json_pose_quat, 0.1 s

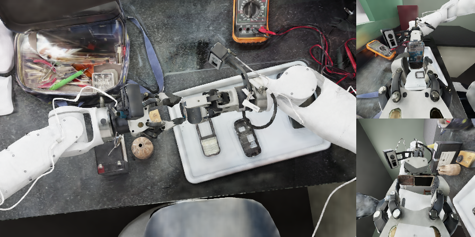R 388 -22 188, -6 100 0, 0 0 -100, 86. L 386 -7 189, 9 -100 0, -100 -9 1, 35. Camera 192 17 1148, 18 -2 -98, -11 -99 0
{"right": {"position": [0.388, -0.022, 0.188], "rotation": [0.708, -0.705, -0.022, 0.023], "gripper": 0.086}, "left": {"position": [0.386, -0.007, 0.189], "rotation": [0.482, 0.522, -0.474, 0.520], "gripper": 0.035}}

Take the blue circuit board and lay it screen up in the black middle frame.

{"right": {"gripper": 0.079}, "left": {"position": [0.386, -0.007, 0.188], "rotation": [0.481, 0.523, -0.475, 0.519], "gripper": 0.050}}
